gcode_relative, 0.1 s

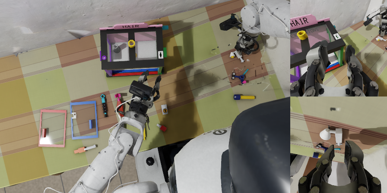R 389 -296 39, -35 3 -94, 29 -95 -13, 21. L 351 115 240, 80 -58 -18, -59 -81 0, 33. Camera 209 171 1185, 8 -1 -100, -25 -97 -1

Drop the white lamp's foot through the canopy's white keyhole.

T1 G91 G1 X0.2 Y0.2 Z-3.5 A0.0 B0.0 C0.0 S20.1
T2 G91 G1 X0.0 Y0.0 Z0.0 A0.0 B0.0 C0.0 S34.1
